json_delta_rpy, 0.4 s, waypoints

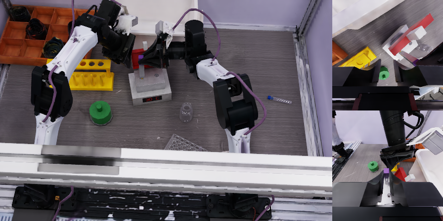R 428 22 200, -3 100 -5, 100 3 -2, 14. L 454 90 144, 28 -39 -88, -46 -85 24, 40. Camera -391 -88 1284, 50 2 -87, 5 -100 0

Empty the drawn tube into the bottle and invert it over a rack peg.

{"right": {"position": {"x": 0.3, "y": 0.1, "z": 20.0}, "rotation": {"roll": 0.0, "pitch": 0.5, "yaw": 0.0}, "grip": 0.14}, "left": {"position": {"x": 0.0, "y": 0.0, "z": 0.1}, "grip": 0.47}}
